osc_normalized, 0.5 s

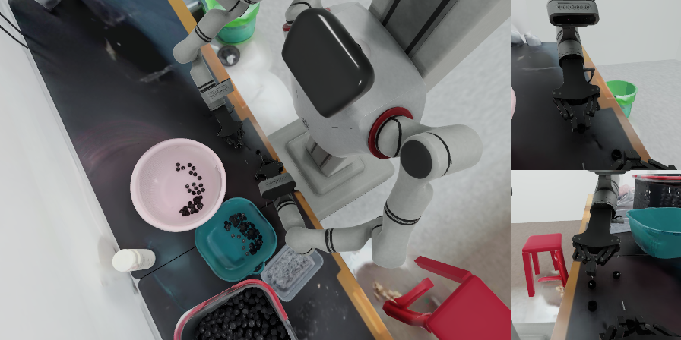R 219 -118 35, -2 87 -50, 100 2 0, 15. L 171 -23 51, -18 -87 -47, -98 20 1, 0. Camera 346 219 1046, -13 -22 -97, -86 50 0

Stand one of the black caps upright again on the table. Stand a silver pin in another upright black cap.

[0.004, -0.003, -0.017, 0.000, 0.000, 0.000, 0.72, 0.003, -0.021, -0.004, 0.002, -0.003, -0.001, 1.00]
